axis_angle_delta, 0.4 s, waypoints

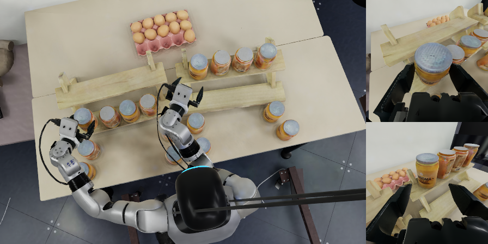R 395 -45 196, 79 -55 -27, -57 -82 0, 74. L 352 326 145, 78 -42 -46, -48 -88 0, 64. Camera 12 48 1270, 24 -4 -97, -17 -99 0

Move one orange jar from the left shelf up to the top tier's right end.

right position: 0.0 0.0 0.0; gripper: 7.4
left position: 0.1 -0.3 6.1; rotation: -0.58 -0.81 -0.01 1.7; gripper: 2.2
